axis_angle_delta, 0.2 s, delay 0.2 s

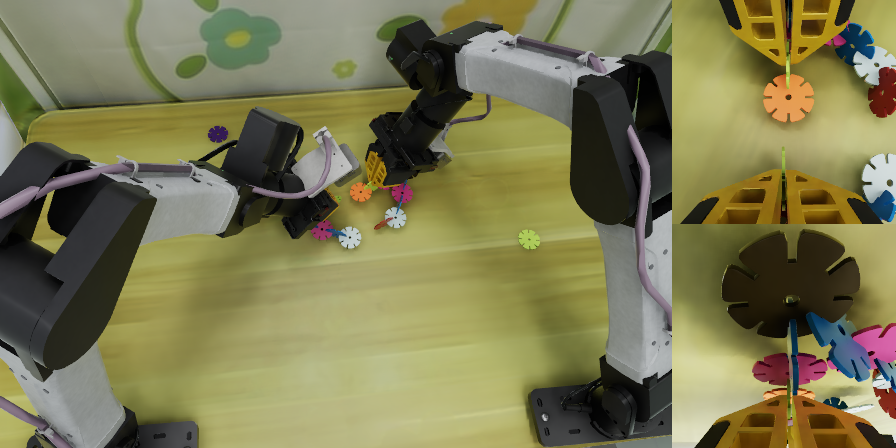R 357 -53 38, -21 46 -86, -92 -39 2, 1. L 325 25 40, 29 -63 -72, -91 -41 0, 1. Camera -54 79 736, 43 -8 -90, -9 -99 4

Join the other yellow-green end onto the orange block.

right position: 0.0 0.0 0.0; gripper: 0.0
left position: 0.1 -1.0 -0.2; rotation: 0.53 0.62 0.58 0.2; gripper: 0.0
